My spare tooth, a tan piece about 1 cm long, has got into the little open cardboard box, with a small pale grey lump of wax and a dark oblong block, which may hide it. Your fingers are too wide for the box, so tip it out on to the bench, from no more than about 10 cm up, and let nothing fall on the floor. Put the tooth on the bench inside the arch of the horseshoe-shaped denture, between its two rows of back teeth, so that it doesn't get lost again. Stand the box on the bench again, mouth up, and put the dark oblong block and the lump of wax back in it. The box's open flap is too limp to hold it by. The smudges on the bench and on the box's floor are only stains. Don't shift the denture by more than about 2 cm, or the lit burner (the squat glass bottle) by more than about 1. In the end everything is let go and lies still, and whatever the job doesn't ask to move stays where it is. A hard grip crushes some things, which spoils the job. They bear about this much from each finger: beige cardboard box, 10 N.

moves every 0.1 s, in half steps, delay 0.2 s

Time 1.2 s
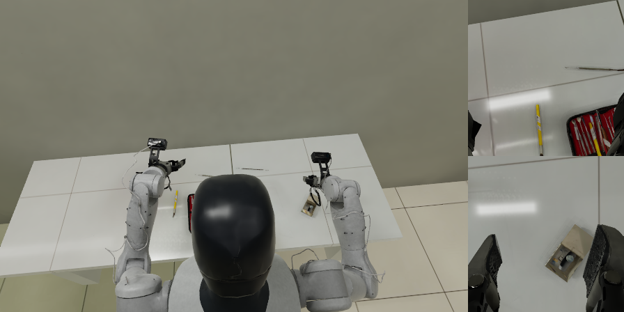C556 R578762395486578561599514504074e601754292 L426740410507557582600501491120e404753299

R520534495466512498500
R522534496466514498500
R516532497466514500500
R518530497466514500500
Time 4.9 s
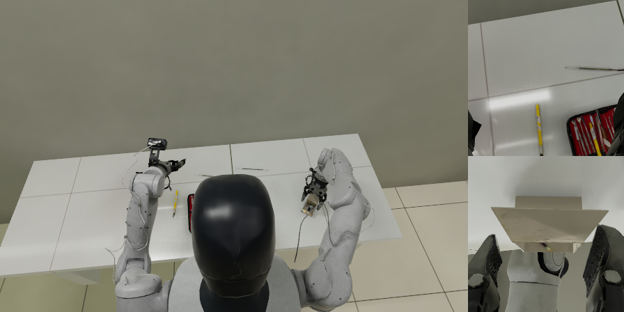C556 R581803380473585455587500450074e588709342 L426740410507557582600501491120e404753299

R508508495
R510502497
R504500500
hold
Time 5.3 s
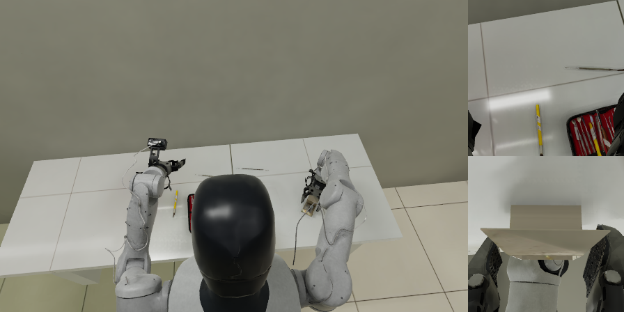C556 R581804379473584453586500450074e583710344 L426740410507557582600501491120e404753299

hold
hold
hold
R500500500500500500495
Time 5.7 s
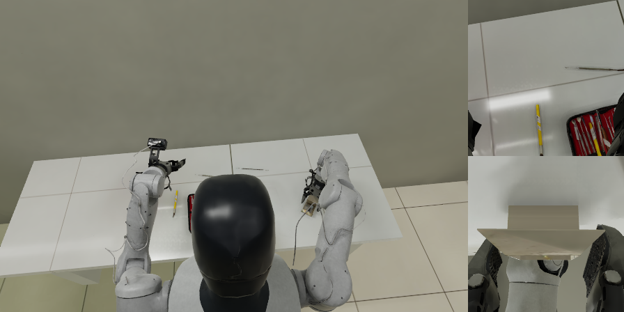C556 R581804379473584453586499450074e583710345 L426740410507557582600501491120e404753299

R500500500500500500495
R500500500500500500495
R500500500500500500495
R500500500500500500495
R500500500500500500495
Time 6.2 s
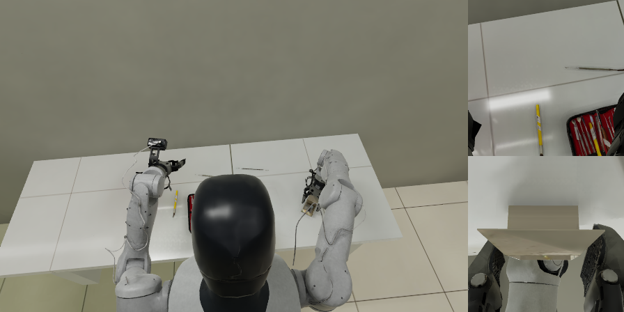C556 R581804379473584453586499450068e583710345 L426740410507557582600501491120e404753299

R500500500500500500495
R500500500500500500495
R500500500500500500495
R500500500500500500495
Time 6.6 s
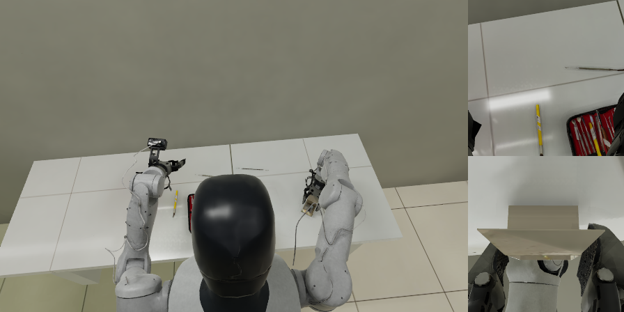C556 R581804379473584453586499450062e583710345 L426740410507557582600501491120e404753299

R500500500500500500495
R500500500500500500495
R500500500500500500495
R500500500500500500495
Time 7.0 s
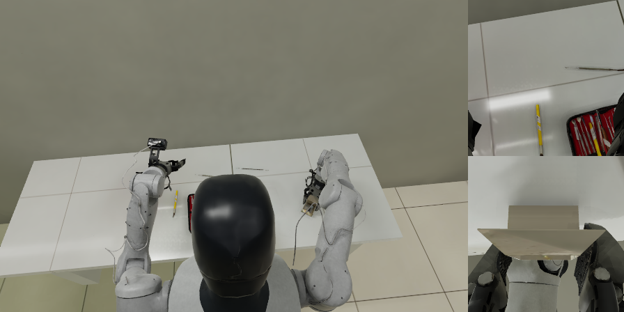C556 R581804379473584453586499450057e583710345 L426740410507557582600501491120e404753299

R500500500500500500508
hold
hold
hold
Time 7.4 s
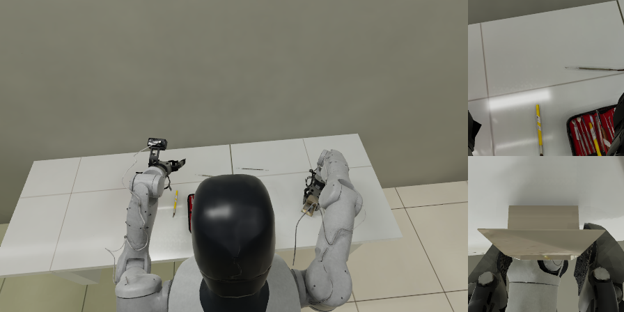C556 R581804379473584453586499450056e583709345 L426740410507557582600501491120e404753299

R500492502508498495500
R500484502517498491500
R494474502525496488500
R490472499529492484500
R478472496529488486500
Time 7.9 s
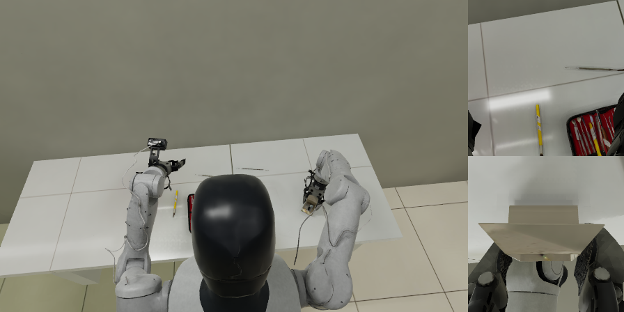C556 R582803380478589461587499450057e586700343 L426740410507557582600501491120e404753299

R472478494529484486500
R465486491527480488500
R459488491527478490500
R457492491527478490500e522470476
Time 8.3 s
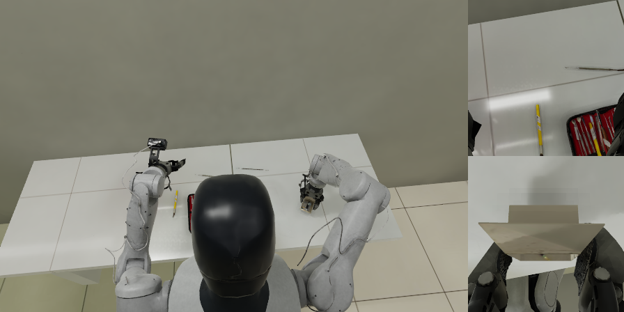C556 R578800381492598481591499458057e592683338 L426740410507557582600501491120e404753299

R453492489527476492500e522478478
R449494488526474496500
R451494488526474496500
R451494486526474496500
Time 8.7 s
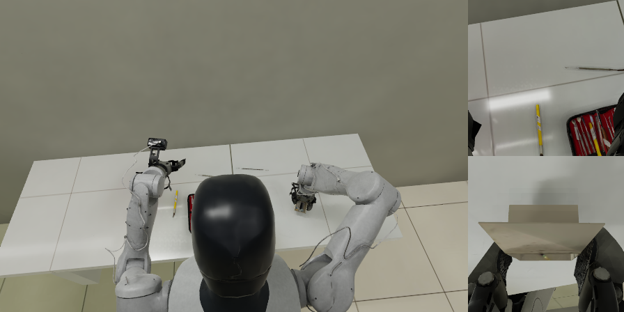C556 R570798380501600501597499474057e595676334 L426740410507557582600501491120e404753299

R449496484524474496500
R449496484524474498500
R449498484526474500500e515510493
R451498482526474500500e519518493
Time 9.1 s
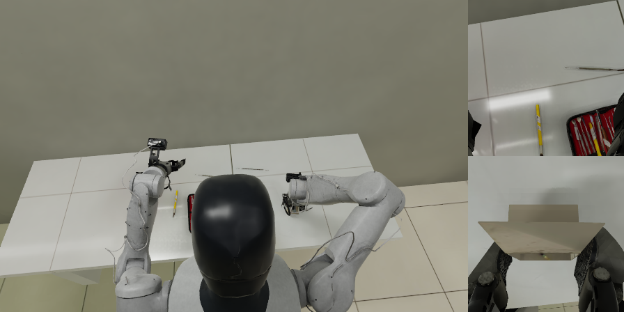C556 R560797378502598521600499492057e596674332 L426740410507557582600501491120e404753299

R451502478526474502500
R453502479526474504500
R456506477526476504500
R462508477528478506500
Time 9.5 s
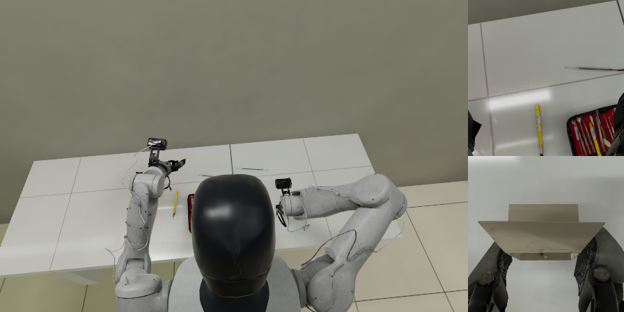C556 R550796377496591541599499511057e598677331 L426740410507557582600501491120e404753299

R464510475527478508500
R472514476527482508500
R476514476527484508500
R484516475529488510500
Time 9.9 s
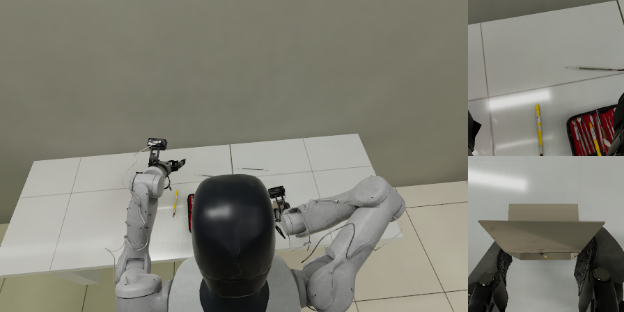C556 R542796374484579559596500526057e600683332 L426740410507557582600501491120e404753299

R490518475531492512500
R500522476525498510500
R505520482523500508500
R503510486525500510500
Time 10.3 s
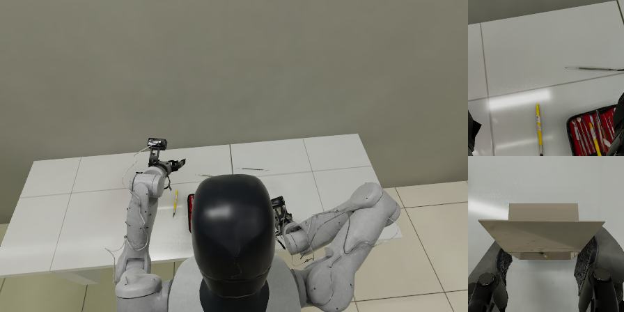C556 R538798371473561574594500534057e602695333 L426740410507557582600501491120e404753299

R505506486523500510500
R505504486522500508500
R505502488522500508500
R503504490520500507500
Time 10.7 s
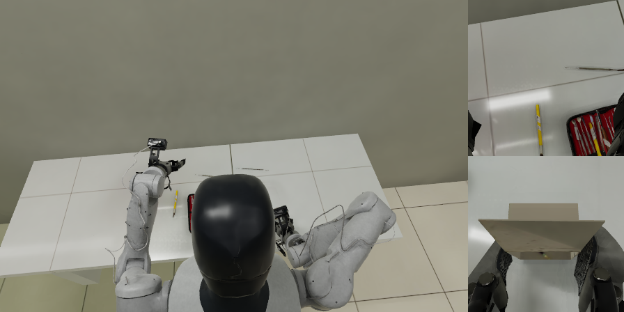C556 R539799369470544584594500534057e604707332 L426740410507557582600501491120e404753299

R503504490518500507500
R503502490518500505500e516546471
R503502492516500505500e521546463
R509504493514502505500
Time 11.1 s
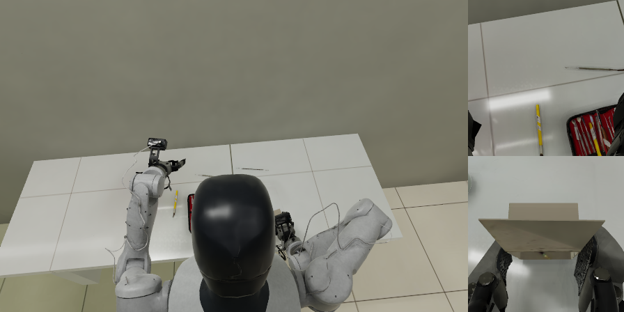C556 R539798368467529590594500534057e604716329 L426740410507557582600501491120e404753299

R505502492514502505500
R501502492514500505500
R498502494514500505500e512536467
R500502494514500505500e517536459
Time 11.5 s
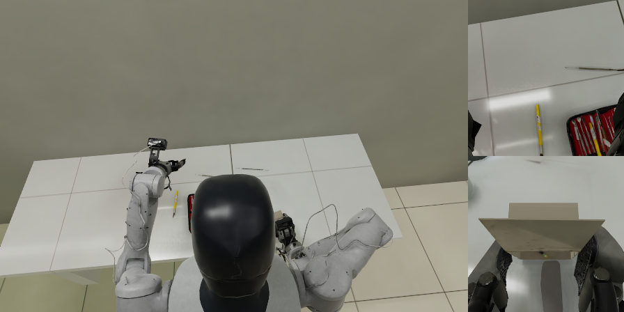C556 R540798367467518593594500533057e606723324 L426740410507557582600501491120e404753299

R511506493512502505500
R505504492512500505500
R500502494514500505500
R500502494514500505500e506532466
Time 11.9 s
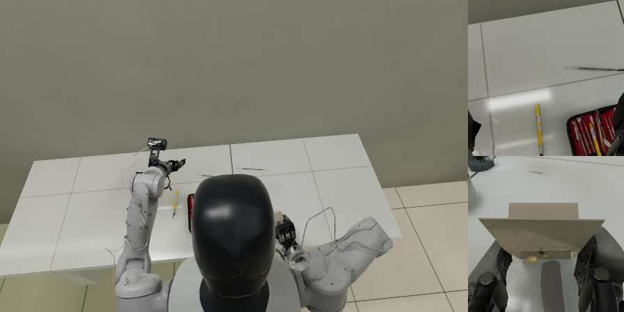C556 R541798366467508594594500533057e608730319 L426740410507557582600501491120e404753299

R500504494512500505500e509532461
R508506495508502503500
R504502496506500500500
hold
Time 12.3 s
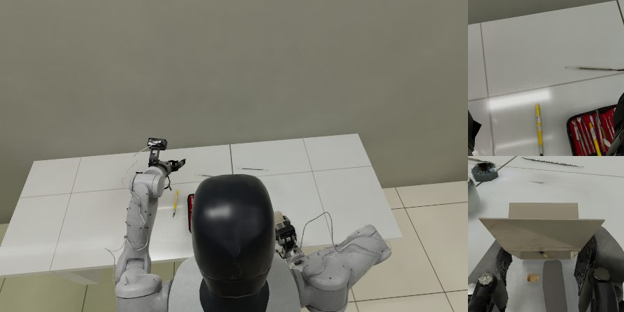C556 R541798365466498594594500534057e608735315 L426740410507557582600501491120e404753299

Re507506486
R496496502e509504481
R500494506
R497484514
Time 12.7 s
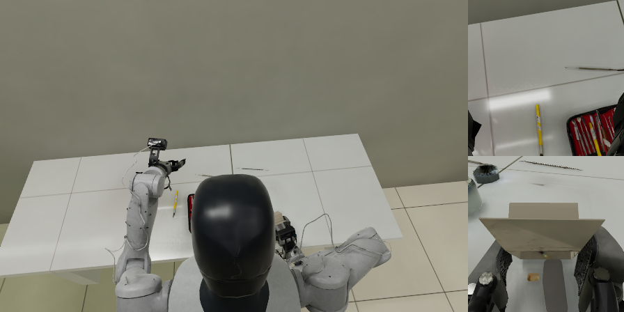C556 R540798365466496594594500534057e608736313 L426740410507557582600501491120e404753299

R493476520
R495480514e513496483
R498490504e509502481
R504502498
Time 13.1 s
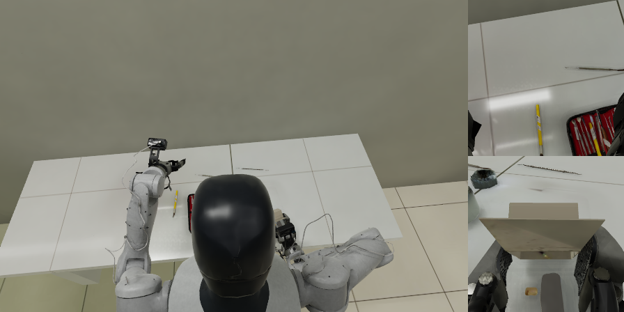C556 R539796368466496594594500534057e609735312 L426740410507557582600501491120e404753299

hold
hold
hold
R500498502492500497500
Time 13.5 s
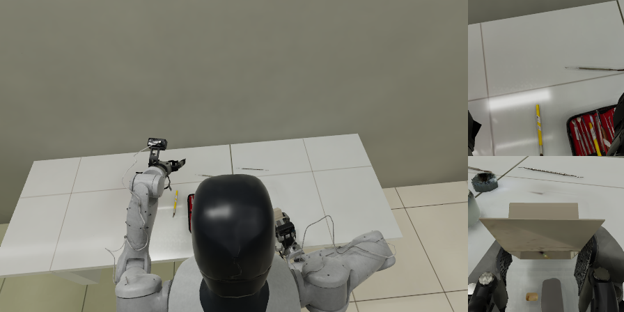C556 R540795368466496594594500534057e611735311 L426740410507557582600501491120e404753299

R498496506482500495500
R497488510475500490500
R497486510469500488500
R503484512467500490500e534444480
R505484512467500490500e532446476
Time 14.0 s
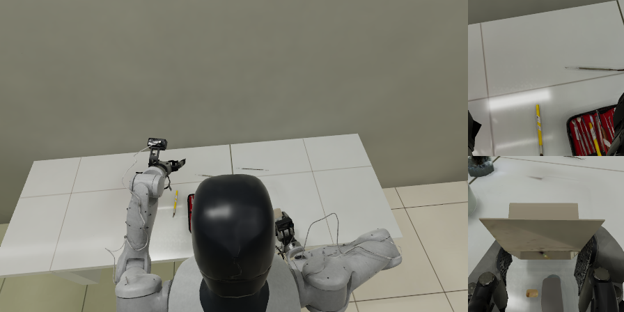C556 R539796369467514593594500534057e614729310 L426740410507557582600501491120e404753299

R513484513469502488500
R513484511469500490500
R517486511469500490500
R521486512471500488500
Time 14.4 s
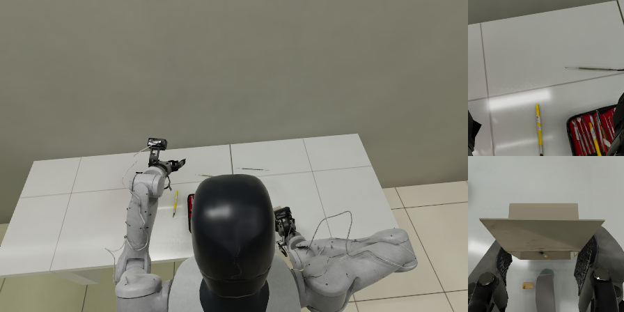C556 R541796370469541586594500534057e620718306 L426740410507557582600501491120e404753299

R523484510471500488500
R525484510469500490500
R525484510469500490500
R529482512471500488500
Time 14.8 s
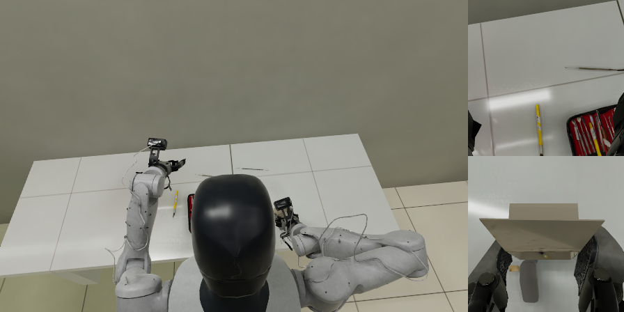C556 R546796370474565572594500534057e623710302 L426740410507557582600501491120e404753299

R529484510469500488500
R533488510469502488500
R533490510469500488500
R531492508469500488500
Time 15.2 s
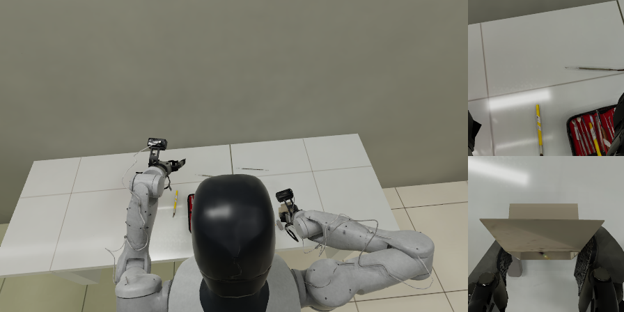C556 R552795370481583552594500534057e624707301 L426740410507557582600501491120e404753299

R531494510469500488500e490500529
R529496508469500488500e485502535
R528502504467502488500
R524504502467500488500
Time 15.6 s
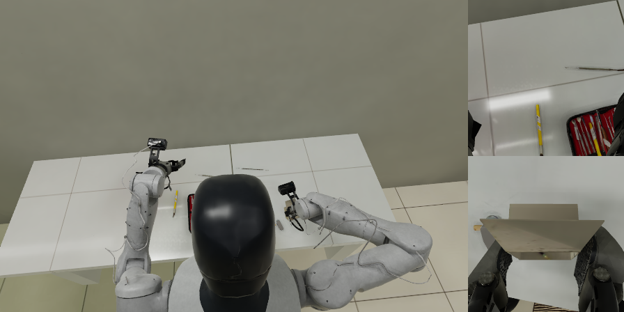C556 R559795370489595530594500534057e622705306 L426740410507557582600501491120e404753299

R524506506467500488500
R522510504467500486500
R518512503467500486500
R514514501465500487500
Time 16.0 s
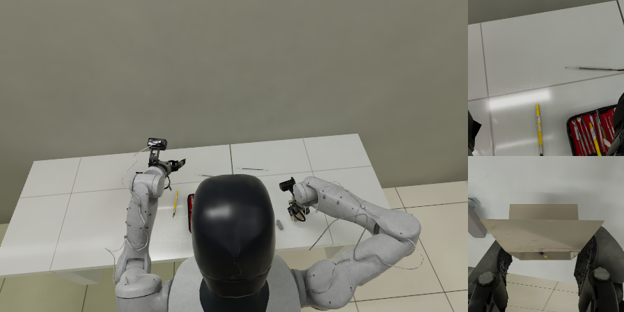C556 R564796370499600504594500534057e617704316 L426740410507557582600501491120e404753299

R512516501465500487500
R510518499465500485500
R504518498467500486500
R502518500473502488500
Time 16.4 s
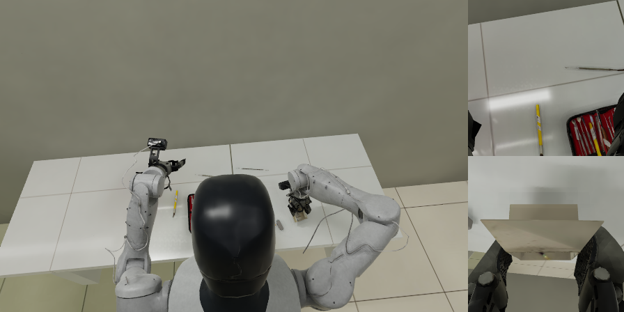C556 R567799369508597478594500535057e607704329 L426740410507557582600501491120e404753299

R502514500478502492500e447496540
R502514498480500493500e447494536
R508512503481498491500
R504514498479500490500
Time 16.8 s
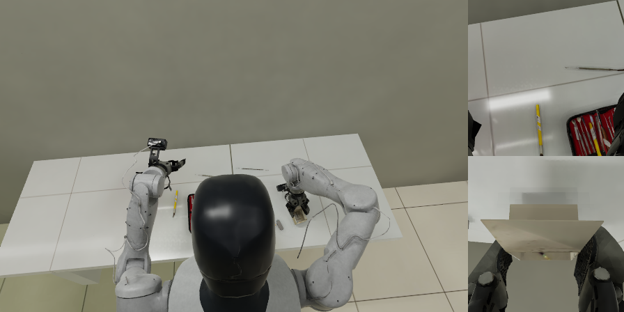C556 R567802369514590460594500534057e595706338 L426740410507557582600501491120e404753299

R502512496484502493500
R506504500494500496500
R506500502
hold
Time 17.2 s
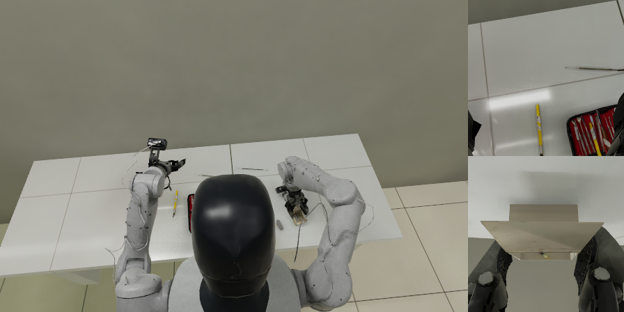C556 R567804368519584449594500534057e586706344 L426740410507557582600501491120e404753299

hold
hold
R500500500500500500515
R500500500500500500515
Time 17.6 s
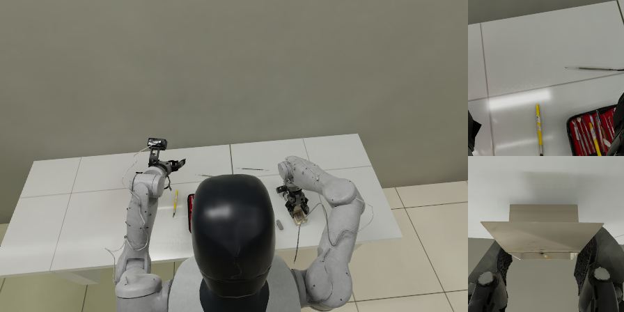C556 R567804368519584449594500534057e585706344 L426740410507557582600501491120e404753299

R500500500500500500510
hold
hold
hold
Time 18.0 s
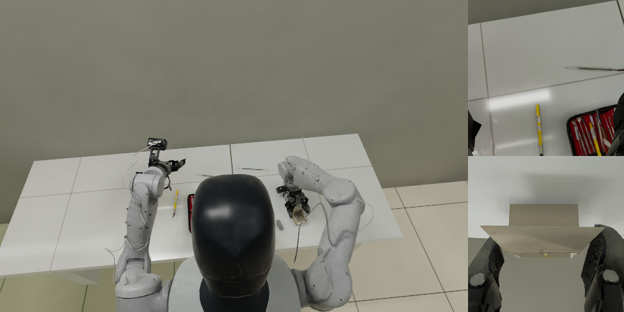C556 R567804368519584449594500534071e586706344 L426740410507557582600501491120e404753299

hold
R498484506510500503500
R495466512520500505500
R494456506527498510500
R488456499533498514500e565432457
R485462489535498515500e568438447
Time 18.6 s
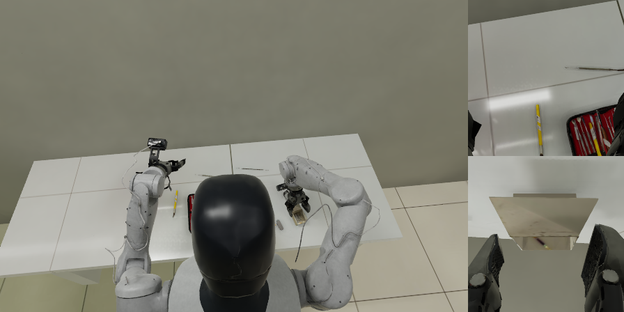C556 R567800370517589457594499534071e591701341 L426740410507557582600501491120e404753299

R485466481535498513500
R474478472535496515500
R462486467535496515500
R453496462531496512500
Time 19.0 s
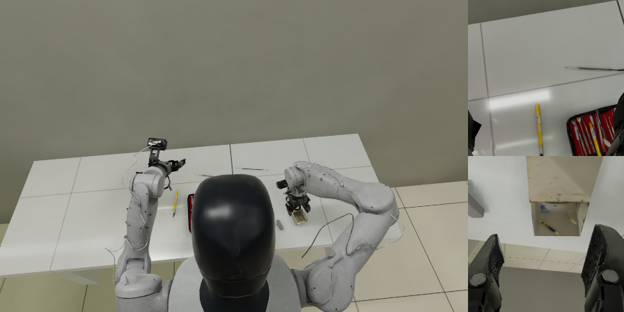C556 R563794368507598482594499535071e604692331 L426740410507557582600501491120e404753299

R450502464525498512500
R458506469521498510500
R477504480512498505500
R481504483508498505500
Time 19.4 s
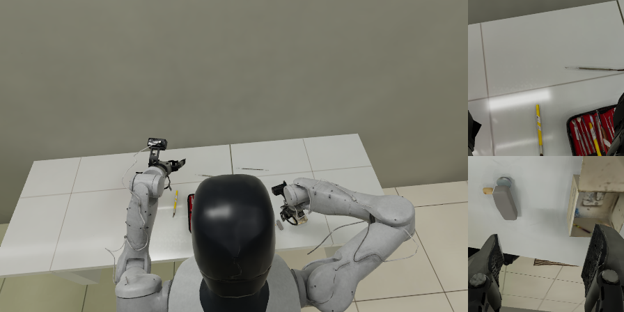C556 R554793362499600504594499535071e613693322 L426740410507557582600501491120e404753299

R481504489512500505500
R479504482510498505500
R483502485508498503500
R485502489508500503500
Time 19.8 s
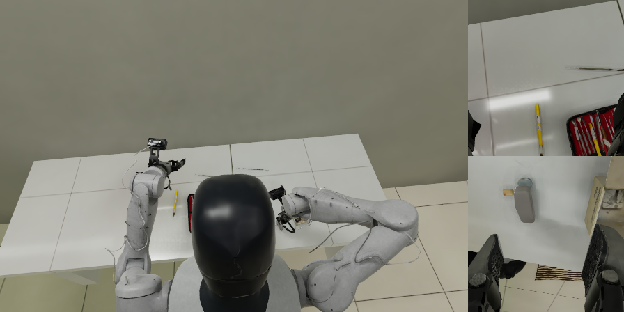C556 R550794359496599512593500536071e615695319 L426740410507557582600501491120e404753299

R487502491506500502500
R489502491506500502500
R489502491508500503500
R489502491
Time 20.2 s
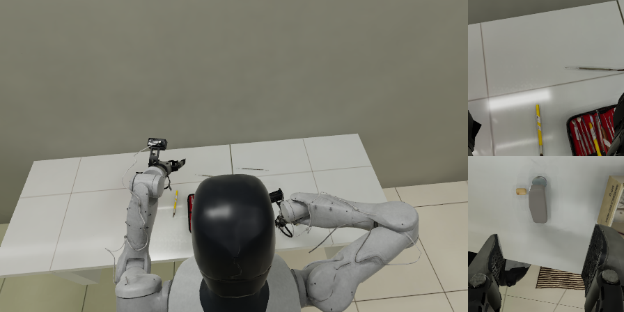C556 R547794357494598517593500536071e615696319 L426740410507557582600501491120e404753299

R494500494
hold
hold
hold
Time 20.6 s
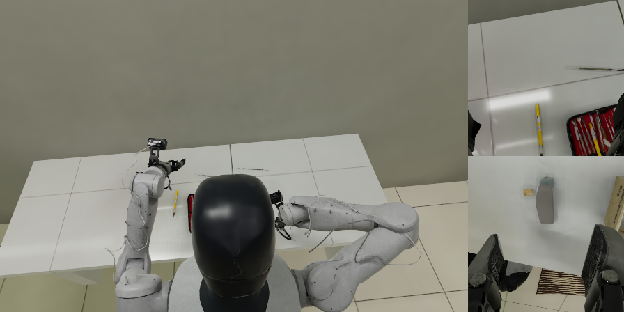C556 R546795356493598520593500536071e615697318 L426740410507557582600501491120e404753299

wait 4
R498518504502498500460
R497534508500496500460
R500528502498498500471
R500524502500500500489
R498526504
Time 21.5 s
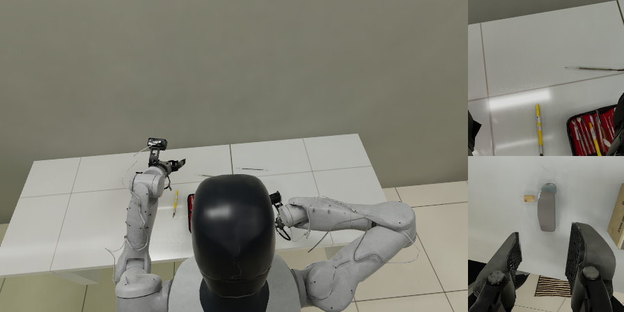C556 R545798357492598520593500537035e614698320 L426740410507557582600501491120e404753299

R500526502
R500520502498498500500
R498516502
R498516502
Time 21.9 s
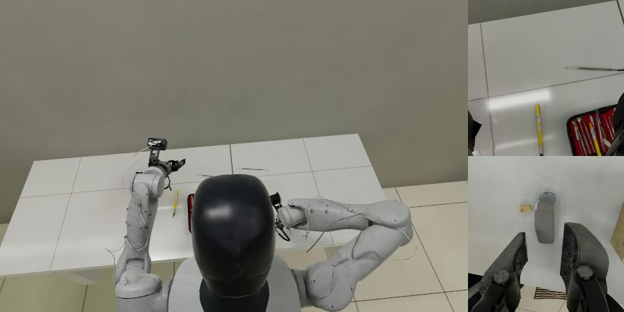C556 R545802358492598520593499538029e613700322 L426740410507557582600501491120e404753299

R498516500
R498516500
R500512502
R500506500
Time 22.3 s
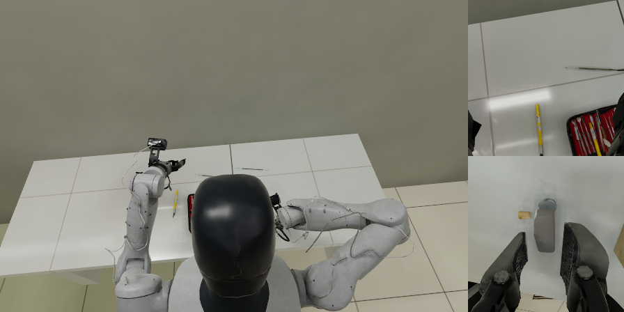C556 R545805359492598520592499538029e612701323 L426740410507557582600501491120e404753299

hold
hold
hold
R498502500500498500471
R498502500500498500471
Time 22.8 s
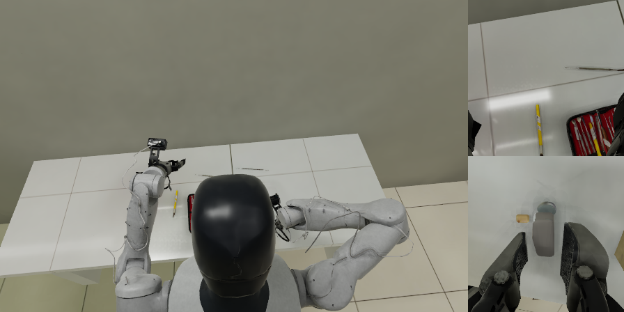C556 R545806359492598520592499538029e612701323 L426740410507557582600501491120e404753299

R500502500500500500483
R502502500500500500484
R502502500500500500484
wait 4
R504478500
R508456501
R521434514498502498490
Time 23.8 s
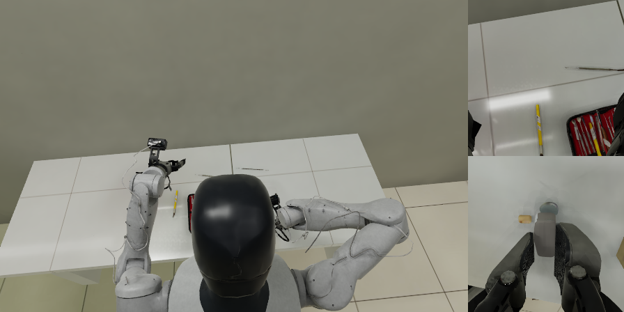C556 R545806358492598519592500539017e612701323 L426740410507557582600501491120e404753299

R537424521496504498490
R552450530496504498490
R556482530496504498490
R556498526496504498490
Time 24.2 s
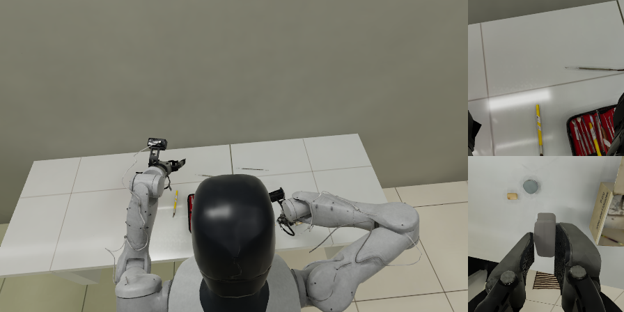C556 R550794360494599516593500538017e616696317 L426740410507557582600501491120e404753299

R533498516e509510485
R527500514498504498490e507510488
R525500512
R527500512498502498490
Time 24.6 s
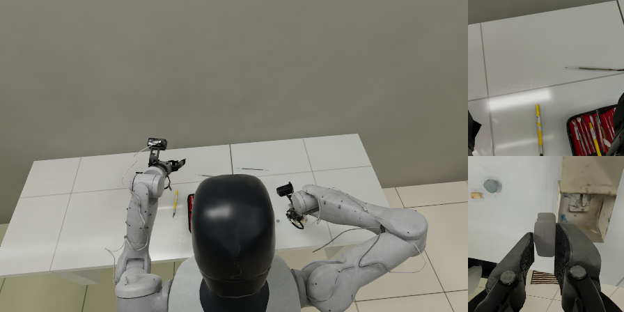C556 R559793364495599513593500536017e619696313 L426740410507557582600501491120e404753299

R521500510
R517500509
R516500507498502500490
R516498507
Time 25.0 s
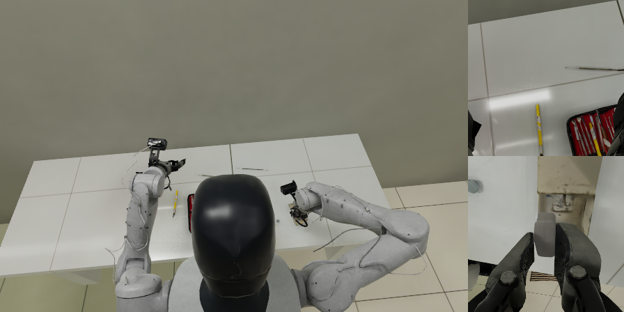C556 R564794366496599512594499535017e619697312 L426740410507557582600501491120e404753299

R514498507
R514500507
R512500505498502498490
R506498504
